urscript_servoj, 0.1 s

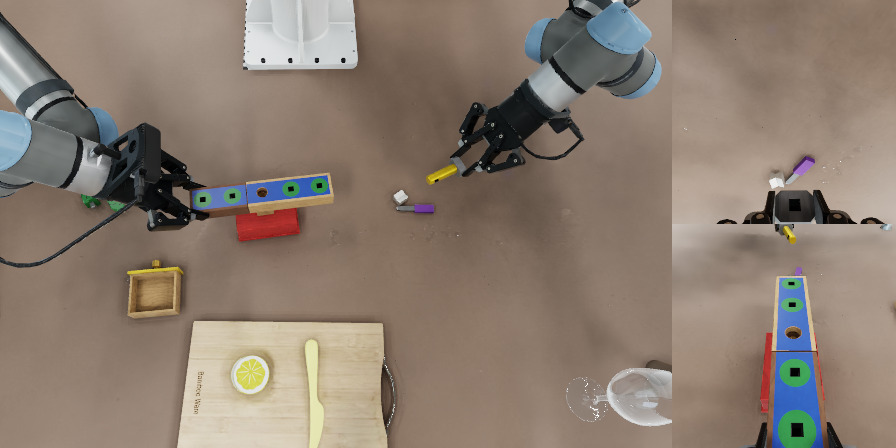R joints 46 -62 71 -18 138 -11, 499 -180 99, -7 64 -76, 99 11 0, 49. L joints -39 -96 -95 -157 -114 168, 433 291 100, 22 -53 -82, 91 40 -2, 36. Camera 848 10 803, -39 5 -92, 5 100 4
servoj([0.7948, -1.0742, 1.2440, -0.3227, 2.4160, -0.1997]) # right
rq_move(112) # right
servoj([-0.6728, -1.6773, -1.6633, -2.7395, -1.9828, 2.9249]) # left
rq_move(150) # left

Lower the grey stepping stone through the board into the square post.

rq_move(231) # right
servoj([-0.6737, -1.7297, -1.6724, -2.6981, -1.9951, 2.7253]) # left
rq_move(255) # left
